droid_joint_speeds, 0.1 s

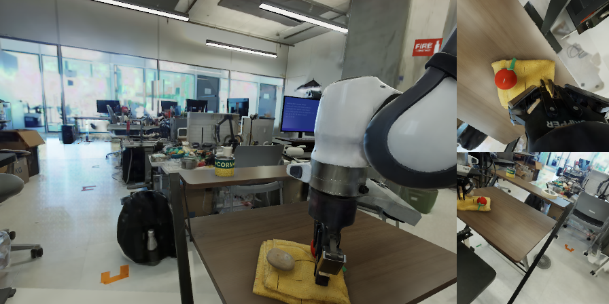R joints 12 38 7 -123 -16 161 -20, 514 192 48, 1 0 -100, -79 61 -1, 15. Camera 252 505 335, 90 -39 -18, -38 -92 6

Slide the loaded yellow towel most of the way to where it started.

[0.01, 0.00, -0.01, 0.01, 0.02, 0.00, -0.02, 1.00]
